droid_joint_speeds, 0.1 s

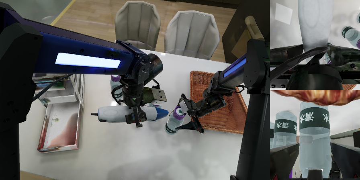R joints -13 144 78 -59 -49 -134, 298 -178 90, -24 81 -54, -96 -28 1, 55. L joints -46 116 80 -50 1 36, 273 -12 193, 1 -5 -100, 98 18 0, 54. Camera -2 -8 693, 60 -1 -80, 2 -100 3

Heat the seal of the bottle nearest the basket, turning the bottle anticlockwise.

[0.03, 0.03, 0.10, -0.07, 0.05, -0.04, 0.07, 0.00, 0.00, 0.00, 0.00, 0.00, 0.00, 0.84]
